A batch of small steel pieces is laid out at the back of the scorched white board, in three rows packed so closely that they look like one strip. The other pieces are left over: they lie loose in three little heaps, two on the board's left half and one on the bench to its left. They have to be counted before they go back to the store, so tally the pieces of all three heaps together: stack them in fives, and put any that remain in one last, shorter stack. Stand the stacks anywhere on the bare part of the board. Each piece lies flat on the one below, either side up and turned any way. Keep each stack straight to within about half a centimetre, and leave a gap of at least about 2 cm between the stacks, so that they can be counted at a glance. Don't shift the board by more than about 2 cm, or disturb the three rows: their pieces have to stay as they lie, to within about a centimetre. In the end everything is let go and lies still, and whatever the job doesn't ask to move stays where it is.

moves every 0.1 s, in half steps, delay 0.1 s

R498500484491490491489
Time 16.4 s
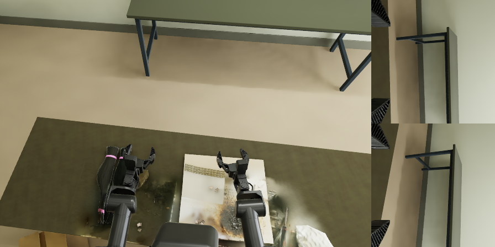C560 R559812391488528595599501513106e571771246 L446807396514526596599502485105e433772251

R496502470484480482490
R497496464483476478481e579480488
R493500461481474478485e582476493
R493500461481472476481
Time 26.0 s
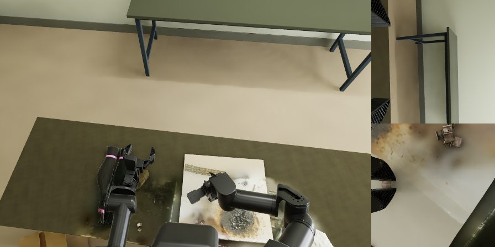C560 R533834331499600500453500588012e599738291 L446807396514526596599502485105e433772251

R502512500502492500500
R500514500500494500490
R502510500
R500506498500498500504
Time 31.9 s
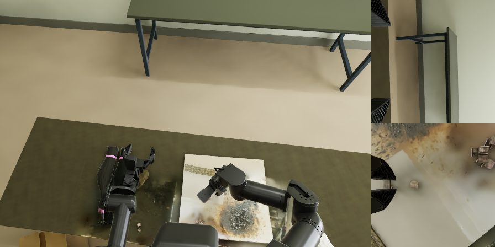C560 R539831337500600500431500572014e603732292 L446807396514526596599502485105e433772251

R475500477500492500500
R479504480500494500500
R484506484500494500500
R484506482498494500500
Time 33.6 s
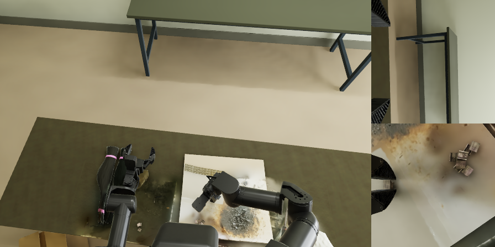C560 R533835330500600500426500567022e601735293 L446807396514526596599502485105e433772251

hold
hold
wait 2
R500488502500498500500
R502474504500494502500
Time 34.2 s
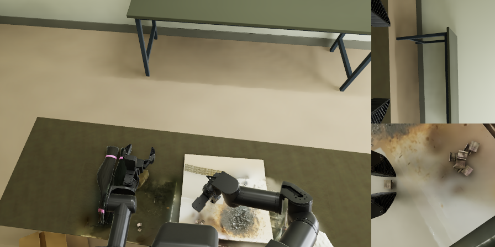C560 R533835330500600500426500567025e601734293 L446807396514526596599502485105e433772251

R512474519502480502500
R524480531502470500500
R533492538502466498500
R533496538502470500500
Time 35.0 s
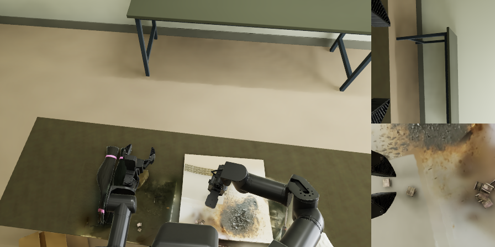C560 R541832338500600500407500538025e603727296 L446807396514526596599502485105e433772251

R508506513500484500500
R506502511500492500500
R501504506
R500510502
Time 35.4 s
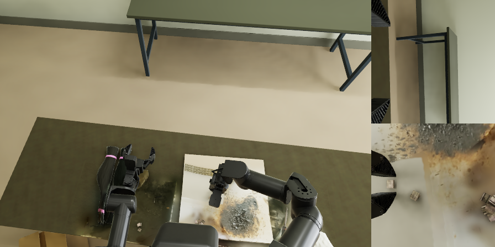C560 R542833340500600500405500532025e602727297 L446807396514526596599502485105e433772251

R500514502
R500512498
R498506498
hold
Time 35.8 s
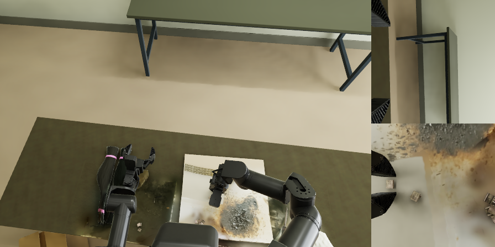C560 R542835340500600500405500532025e601728297 L446807396514526596599502485105e433772251

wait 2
R500508500
R500516500
R502512498500500500483
R500504498500500500483
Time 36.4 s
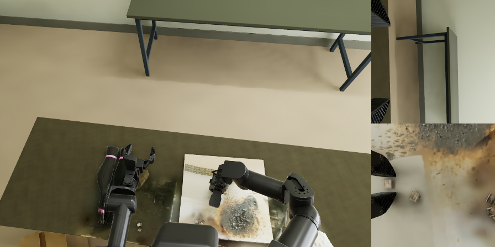C560 R542837340500600501405500531023e600728297 L446807396514526596599502485105e433772251

R500502498500500500488
hold
R500500498500500500495
R500500498500500500495
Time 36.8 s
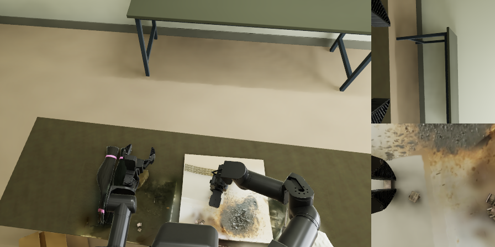C560 R542837340500600501405500531014e601728297 L446807396514526596599502485105e433772251

R500488498500502500490
R500474498500506500490
R489468491500520500504
R478470485500532500500
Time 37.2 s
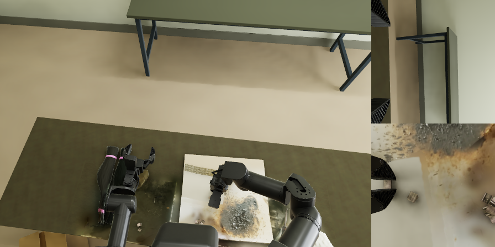C560 R542834339501600500406500535014e602728296 L446807396514526596599502485105e433772251

R468484470500534502500
R470494470500530502500
R479498477498520502490
R482498484498518502490
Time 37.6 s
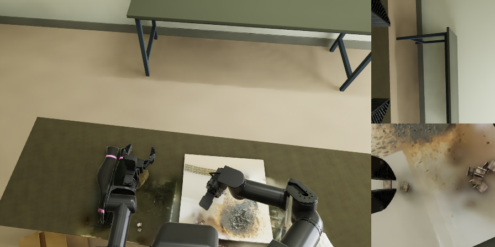C560 R537832334500600500417500556014e603731293 L446807396514526596599502485105e433772251

R482500488500520502504
R482502484500516502500
R484500486500514500490
R489498493500510500490
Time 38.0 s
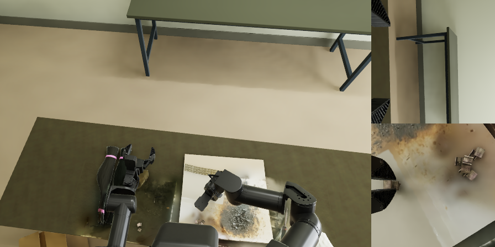C560 R535833331501600500425500566014e602734292 L446807396514526596599502485105e433772251

R492502497500502502504
R496508501
R496512501
R496508501500500500490
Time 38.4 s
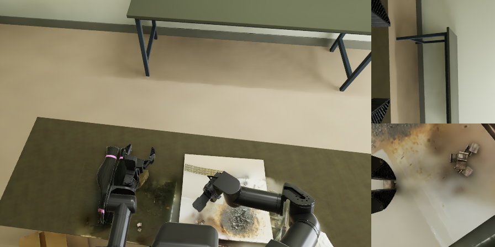C560 R533834331500600501426499567014e602735291 L446807396514526596599502485105e433772251

hold
R500500502500500500504
hold
R498498502500500500490
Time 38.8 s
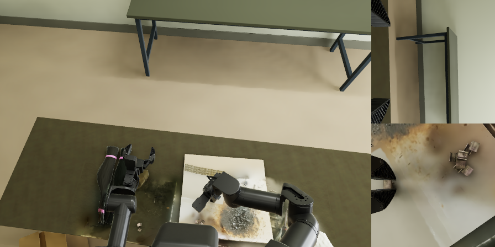C560 R533835330500600500426500567014e601736291 L446807396514526596599502485105e433772251

hold
R500498502500500500504
hold
R500498502500500500490
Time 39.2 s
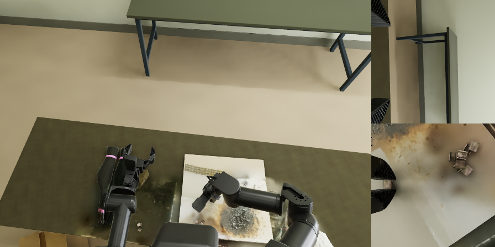C560 R533835330500600500426500567014e601736291 L446807396514526596599502485105e433772251

R500498502500500500514
R500500502500500500513
R500500500500500500510
hold
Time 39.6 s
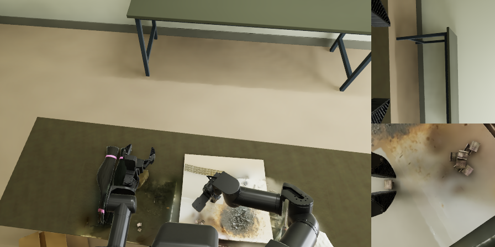C560 R533835331500600500426500567024e601736291 L446807396514526596599502485105e433772251

hold
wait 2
R500486498
R500474498500504500500
R488476473500508500500
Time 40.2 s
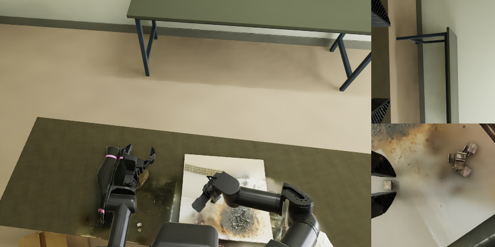C560 R533833330500600500426500567024e601736291 L446807396514526596599502485105e433772251

R479484446500512500500
R476492439500508500500
R478500436498508500500
R475502431498510500500
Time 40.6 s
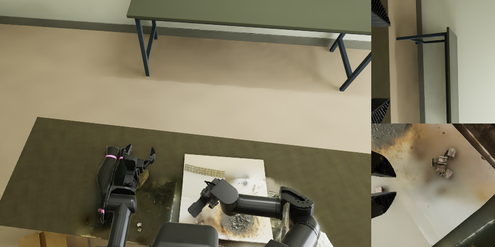C560 R529829321501600501432500574024e602738289 L446807396514526596599502485105e433772251

R472504425498508500500
R470504423498508502500
R472504423498510502500
R475504431498508500500
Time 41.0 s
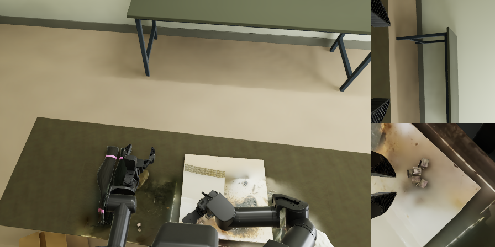C560 R524829308500600501439499579024e599743286 L446807396514526596599502485105e433772251

R476506441498508500500
R479506450498510500500
R484506456498510500500
R490504473
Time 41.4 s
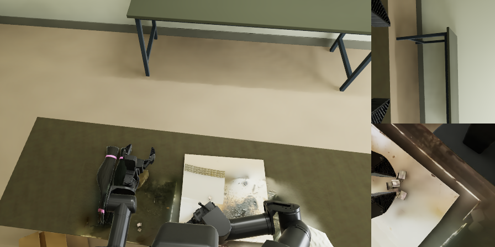C560 R520830298500600501445499583024e596748284 L446807396514526596599502485105e433772251

R493506477498504500500
R493506479500506500500
R491506477500506500500
R493506479498506500500
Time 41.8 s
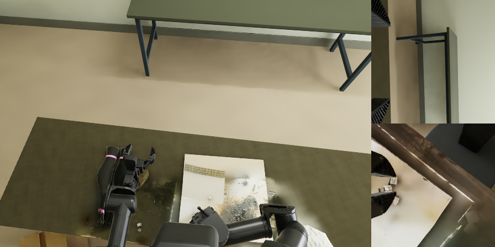C560 R519831295500600501448499585024e594750283 L446807396514526596599502485105e433772251

R496504486
R497508490
R497514494
R499516494e497516480
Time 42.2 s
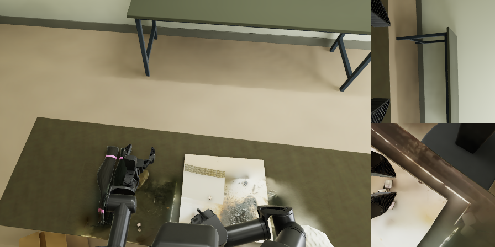C560 R518832293500600500449500586024e592751282 L446807396514526596599502485105e433772251

R499512494e499514480
R501506496
hold
hold
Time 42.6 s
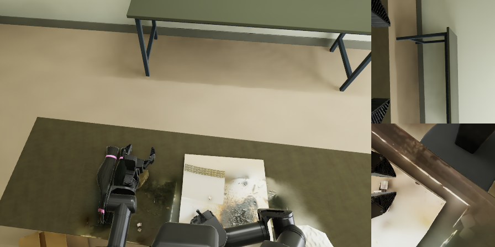C560 R518833292500600500449500586024e592753280 L446807396514526596599502485105e433772251

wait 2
R502504500
R500506500
R500510502
R500514500
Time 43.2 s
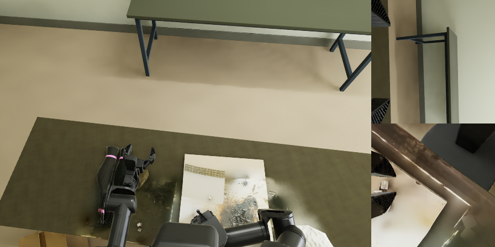C560 R518834293500600500449500586024e592753280 L446807396514526596599502485105e433772251

R500510498
R500506498
R498502498500500500484
R498502498500500500484
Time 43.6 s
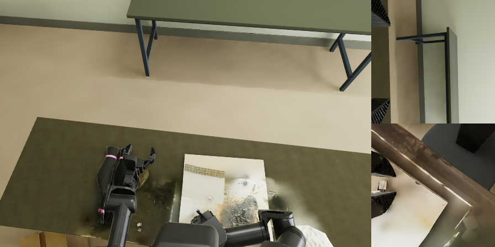C560 R519836293500600500449500586022e592754279 L446807396514526596599502485105e433772251

R498502498500500500488
R500502498500500500495
R500500498500500500495
R500500498500500500495
R500486500
R500472500500498500490
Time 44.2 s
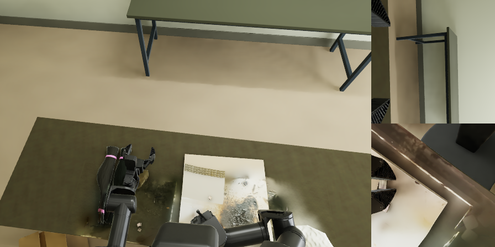C560 R518835292500600500449500586014e593753279 L446807396514526596599502485105e433772251

R508470533502492500490
R522476560502488500490
R523480566502492500490e529474508
R523486568502492502490
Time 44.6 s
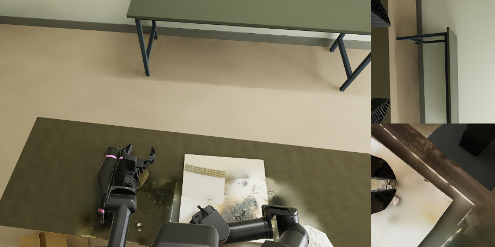C560 R520831298500600499444501583014e595749282 L446807396514526596599502485105e433772251

R525494569502490502490
R527494569504492499490
R523494568502492500490
R525496571502490500490
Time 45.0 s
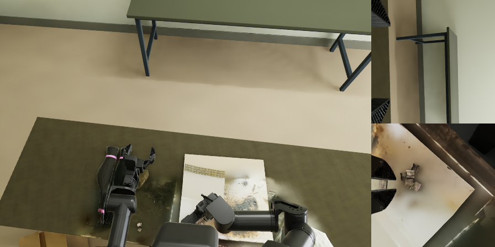C560 R525830310499600499437501578014e600744284 L446807396514526596599502485105e433772251

R525494571504492499490
R522496560502492500490
R519498550502490500490
R518498546502492498490
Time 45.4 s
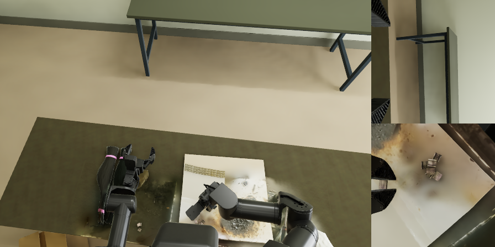C560 R528830320499600499432500573014e601741286 L446807396514526596599502485105e433772251

R512498529
R507498523502496500490
R505500520502492502490
R507500523502492500490
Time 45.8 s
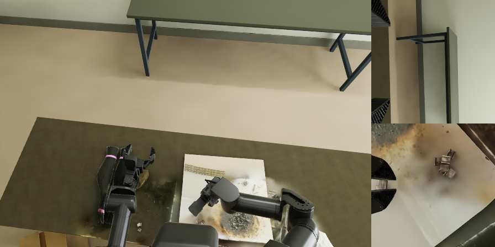C560 R530831326500600500428500569014e602739288 L446807396514526596599502485105e433772251

R509500521500494500490
R504498516
R502502512
R501508510
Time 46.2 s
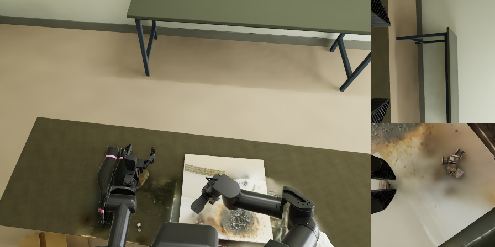C560 R532831328500600500426500568014e602738289 L446807396514526596599502485105e433772251

R501510508
R501506504
hold
hold
